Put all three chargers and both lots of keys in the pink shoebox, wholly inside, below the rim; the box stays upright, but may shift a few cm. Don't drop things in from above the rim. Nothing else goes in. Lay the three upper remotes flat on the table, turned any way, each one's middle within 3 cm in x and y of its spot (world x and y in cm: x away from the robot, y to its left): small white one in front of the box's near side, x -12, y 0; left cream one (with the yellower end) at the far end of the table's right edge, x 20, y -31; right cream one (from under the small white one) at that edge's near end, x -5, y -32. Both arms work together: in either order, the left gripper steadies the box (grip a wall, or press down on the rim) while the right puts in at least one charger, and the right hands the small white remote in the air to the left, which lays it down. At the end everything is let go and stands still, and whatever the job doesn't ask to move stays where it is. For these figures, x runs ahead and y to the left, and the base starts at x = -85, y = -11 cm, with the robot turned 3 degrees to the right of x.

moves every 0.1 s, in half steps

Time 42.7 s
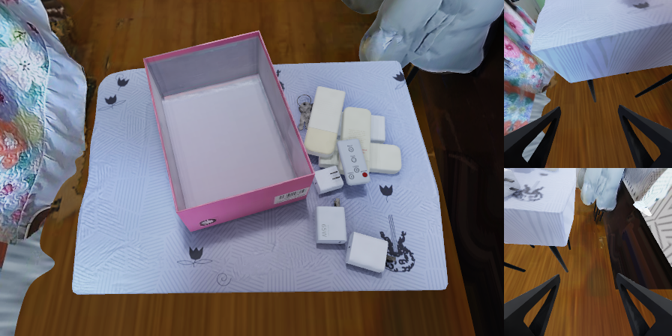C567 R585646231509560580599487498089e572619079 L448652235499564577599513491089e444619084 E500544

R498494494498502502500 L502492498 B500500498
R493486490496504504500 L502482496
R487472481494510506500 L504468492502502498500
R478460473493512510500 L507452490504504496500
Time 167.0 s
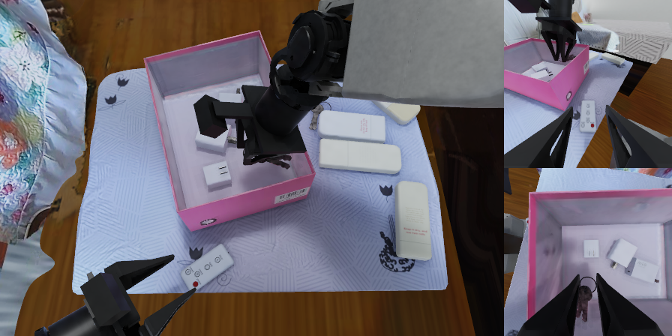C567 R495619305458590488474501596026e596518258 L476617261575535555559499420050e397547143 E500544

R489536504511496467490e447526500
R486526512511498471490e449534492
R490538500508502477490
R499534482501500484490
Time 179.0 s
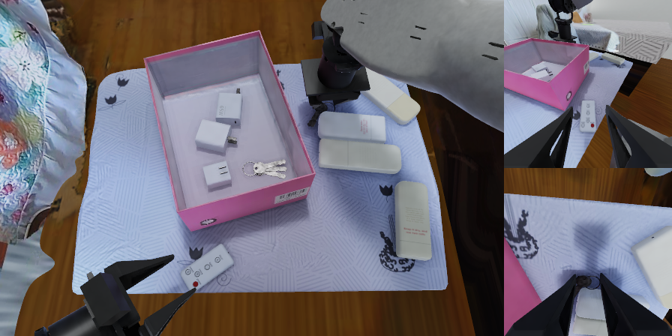C567 R532638341500600509599499510037e576534251 L476617261575535556560499420050e397547143 E500544

R494476511e511478520
R497458516
R495454507
R508460503
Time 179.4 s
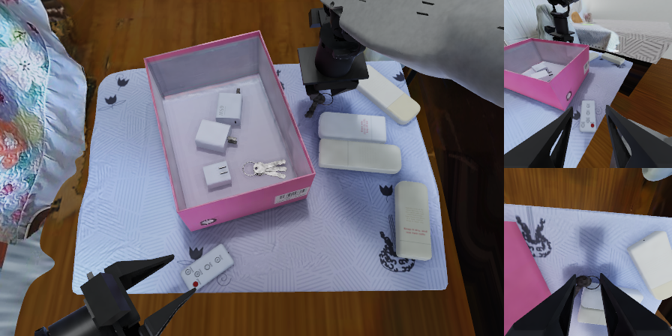C567 R530632343500600510599499510037e578531253 L476617261575535556560499420050e397547143 E500544

R508476501
R502490498e517488507
R499498496e511490506
R498494500
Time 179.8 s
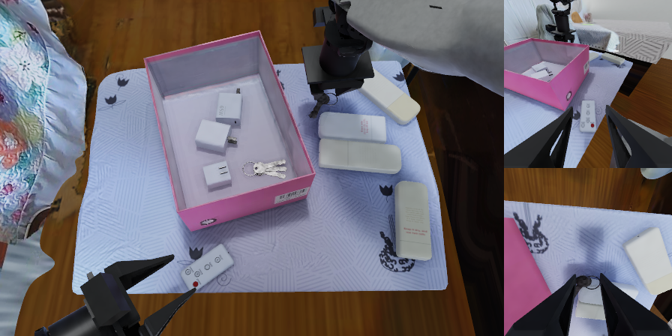C567 R531631341500600509599499510037e581530253 L476617261575535556560499420050e397547143 E500544

R497490506
R497492504
R497492504
R500494502
R498494502
R498494502
R498494502
R498494502
R498494502
R498494502
R500494502
R500496502
hold
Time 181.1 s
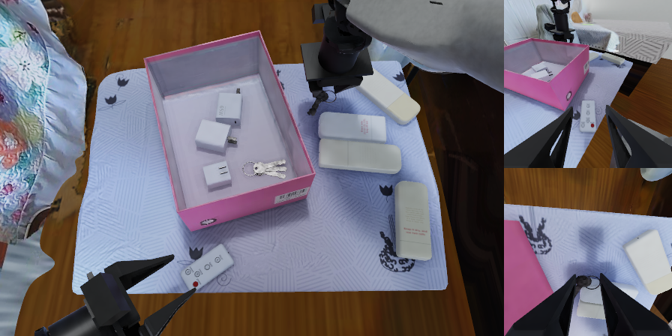C567 R530630342500600509599499510037e581530253 L476617261575535556560499420050e397547143 E500544

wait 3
R498494498504498503490
R496490497508494503490
R499484494512490504490
R502480490517488505490e559478495
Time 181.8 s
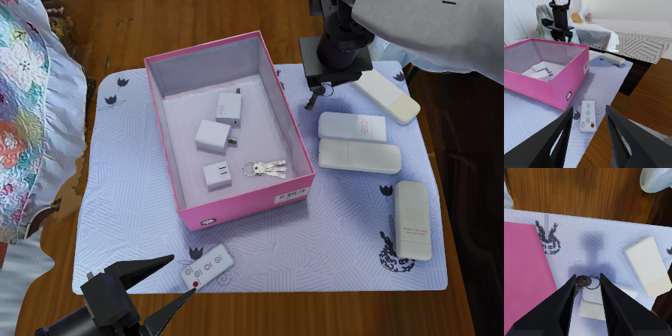C567 R528627343496599517599502515037e587529252 L476617261575535556560499420050e397547143 E500544

R499476484523482508490e576474492
R500464488525478508490
R501456496529480509490
R497456491531480509490
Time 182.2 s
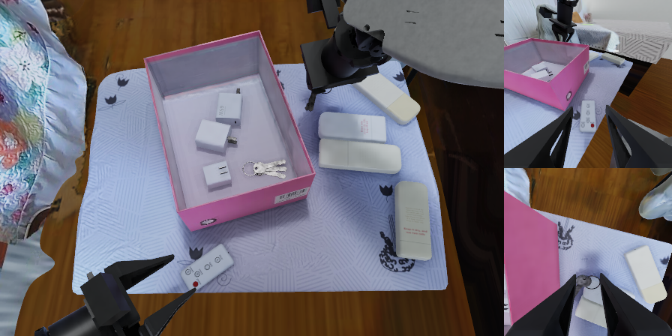C567 R526620341486593535595503530037e600525250 L476617261575535556560499420050e397547143 E500544

R494460485529476509490
R496470475525476508490
R496464477523476510490
R493456481521472509490
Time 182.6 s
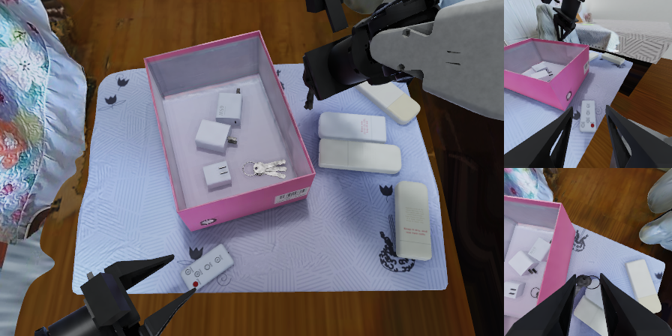C567 R523613337472584547588503547037e611521246 L476617261575535556560499420050e397547143 E500544

R491450480517468507490
R488442484513468508490
R484438483511466508490
R484440483509466506490
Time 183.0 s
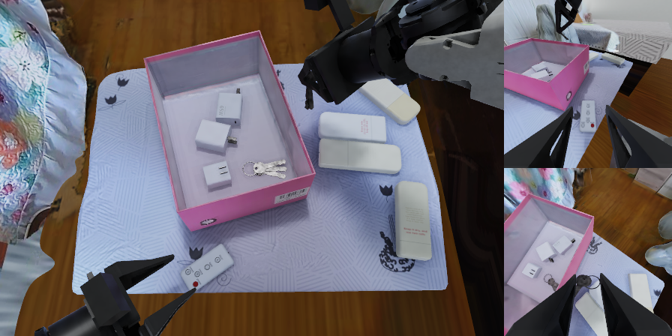C567 R519603333455577545573503568037e619515246 L476617261575535556560499420050e397547143 E500544

R477450478507464505490
R472460471505462505490e514480500
R466478462504462503490e506490501
R461492453502464500490
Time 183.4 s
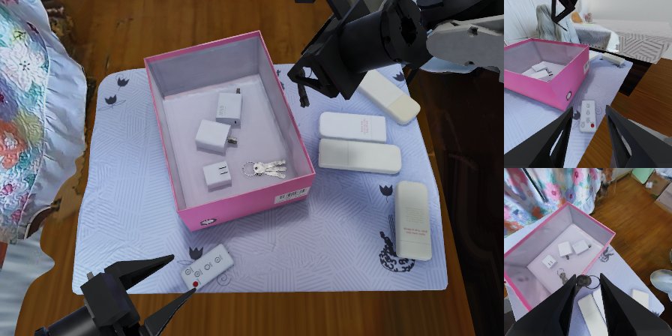C567 R513597327442574534552502585037e621511247 L476617261575535556560499420050e397547143 E500544

R457498451500462500490
R453498452500462500490
R455502464502462498490
R457512467503462496490
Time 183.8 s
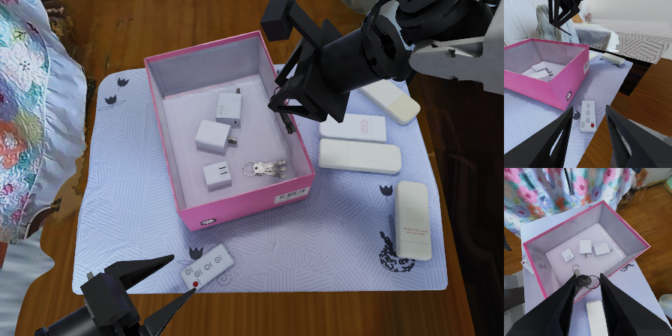C567 R505599316436575516526501596037e618510250 L476617261575535556560499420050e397547143 E500544

R469528477502464490490e461516516
R475540480502464488490e455524513
R477556478500466488490
R478564472500464488490
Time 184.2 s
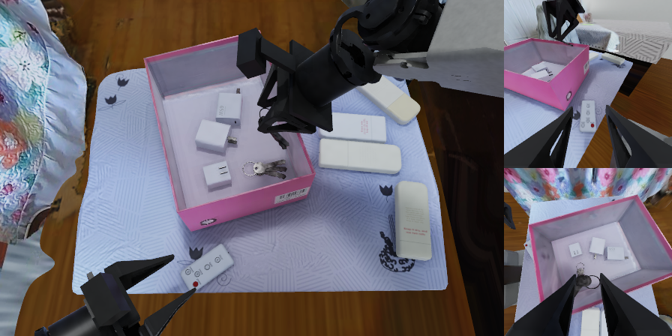C567 R501608312440580501500500600037e610513254 L476617261575535556560499420050e397547143 E500544

R477556480502466486490
R476548488502466486490e440530509
R476540496503472482490e443534503
R481546491503480480490
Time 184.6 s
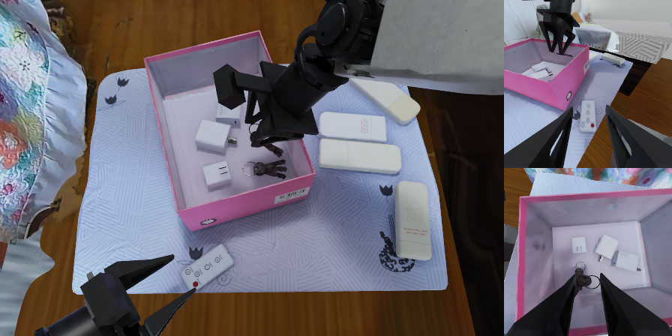C567 R498617311451587491479498598037e599518257 L476617261575535556560499420050e397547143 E500544

R492550476502484472490
R494542487507490467490
R491526503509496469490e456522499
R488518510510498473490e457530491
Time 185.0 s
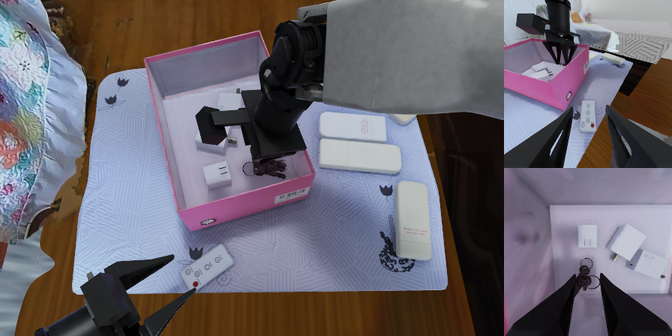C567 R498625310473596493472499596037e590520258 L476617261575535556560499420050e397547143 E500544

R492518497505502485490
R502532478500500490490
R503530484500500490490
R506522499502500490490
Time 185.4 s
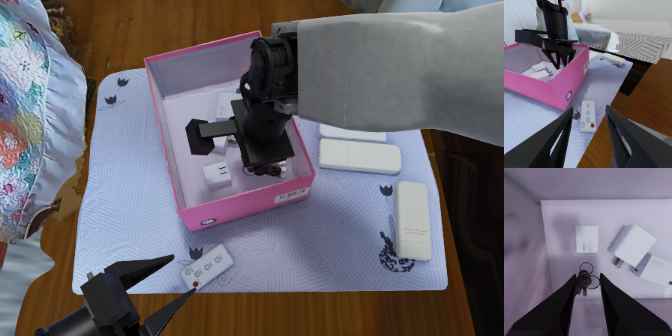C567 R497631308480598494472500596037e586524257 L476617261575535556560499420050e397547143 E500544

R502512502501500494490e488520484
R496508499e491524480
R497516491
R505526485499500496490
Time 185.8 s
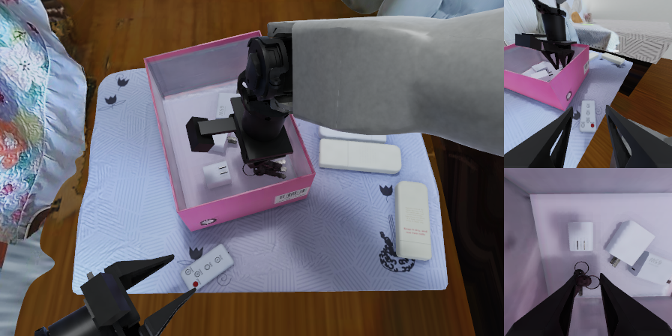C567 R497631310482598496473499596037e584526256 L476617261575535556560499420050e397547143 E500544

R504520488
R499510494
R498504498500500500514
R500502500500500500511
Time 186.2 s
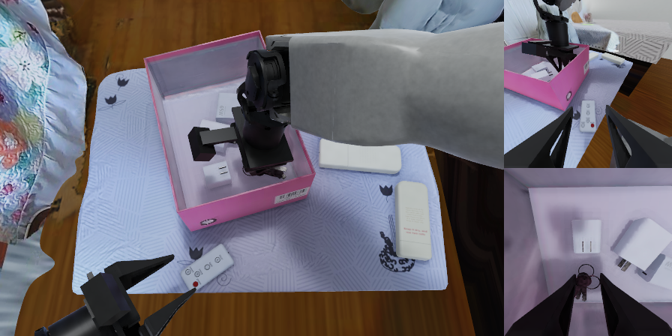C567 R498634308483598495473500596041e583528255 L476617261575535556560499420050e397547143 E500544

R500500500500500500510e499506492
Re499506492
R501502494
R501504492
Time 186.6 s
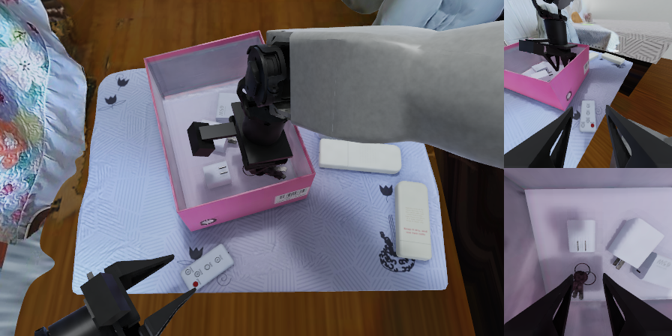C567 R497634309483598496473499596046e583528254 L476617261575535556560499420050e397547143 E500544

R501502492
R501500494
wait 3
R500490500
R502484500
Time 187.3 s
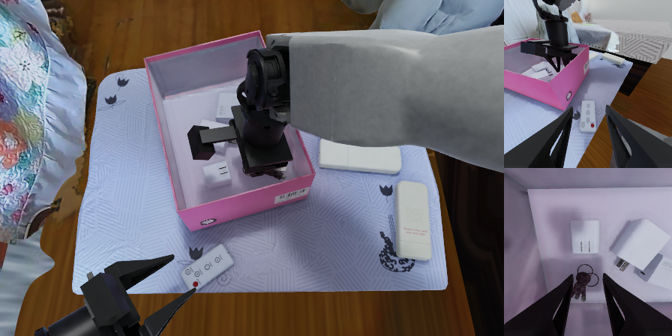C567 R497634308483598495473500596046e583528254 L476617261575535556560499420050e397547143 E500544

R498472502499500506500
R501462504498500510500
R507458505495500517500
R507454507492500525500
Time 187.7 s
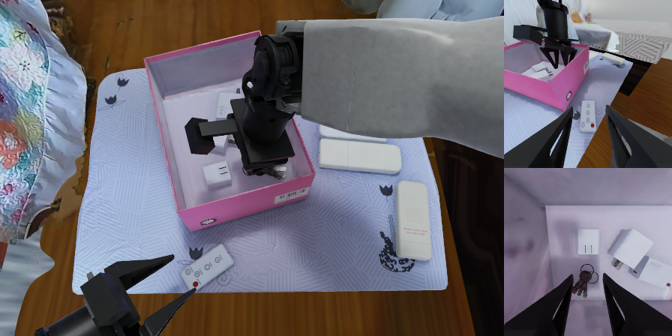C567 R496627308473596492471500596046e588527254 L476617261575535556560499420050e397547143 E500544

R508456503491502531500
R511464496491502533500
R518466487489502529500
R523460485490502525500
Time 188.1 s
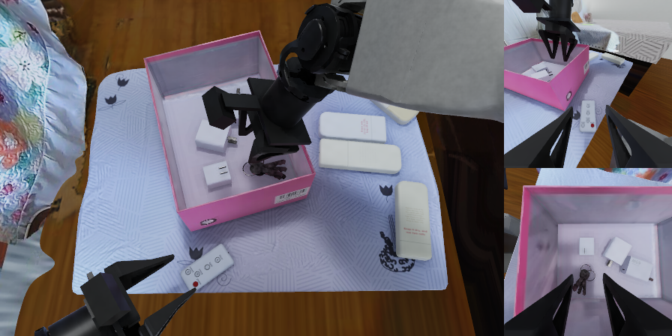C567 R497619307453587487472500596046e597526250 L476617261575535556560499420050e397547143 E500544

R523448481493500521500
R527438482495500517500
R531434481496500514500
R534434479496502514500e560484469
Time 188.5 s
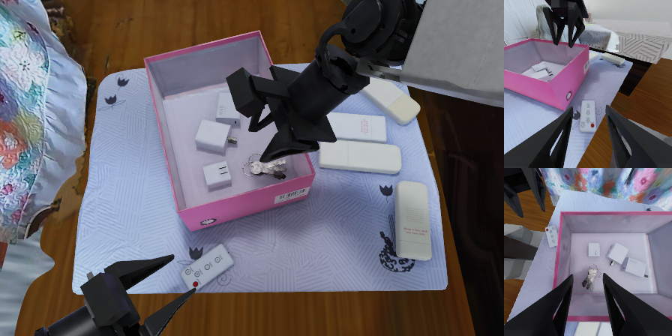C567 R501607303443580483472500596046e608523247 L476617261575535556560499420050e397547143 E500544

R529444480496502512500e551488470
R526458476496500510500
R519474481497498506500
R512478488
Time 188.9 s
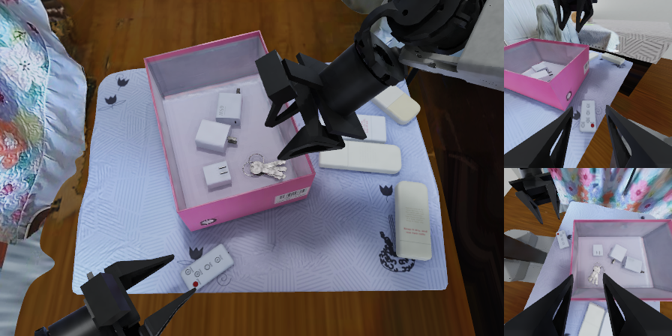C567 R506600300438577482472500596046e616521242 L476617261575535556560499420050e397547143 E500544

R505486497
R498490498
R500494500
R500494500
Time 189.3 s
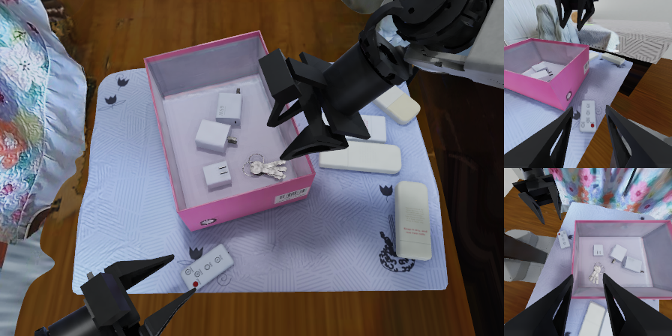C567 R506599300438576482472500596046e617521242 L476617261575535556560499420050e397547143 E500544

R498494500
R498494500
R498496500
hold
